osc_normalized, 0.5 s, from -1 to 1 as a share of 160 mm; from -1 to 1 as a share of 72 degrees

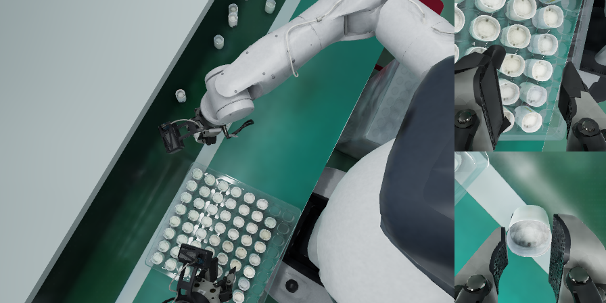R 432 -44 111, 22 27 -94, 77 -64 0, 28. L 210 216 156, -17 -64 -75, -87 -27 42, 33. Camera 266 103 1011, 9 -16 -98, -88 -48 0

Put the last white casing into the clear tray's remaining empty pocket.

[-0.840, 0.103, 0.013, -0.003, 0.002, 0.272, 1.00, 0.468, -0.362, 0.381, -0.204, 0.307, 0.350, 0.46]
